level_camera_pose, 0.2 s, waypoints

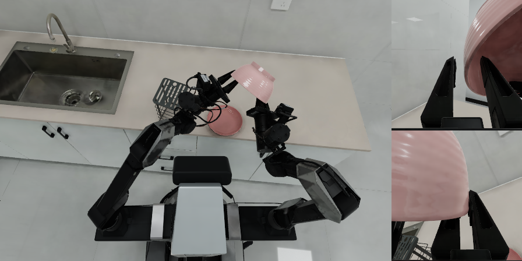R 236 636 488, 1 -16 99, 86 51 8, 7. L 149 598 538, 77 -54 35, 40 -3 -92, 26. Camera 988, 2 88 48, 100 -2 0
R559659372501484599586551508007 L537650385577446535540497408026

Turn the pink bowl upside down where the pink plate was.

R559659372501484599586551508000 L533652384577447536540497408026
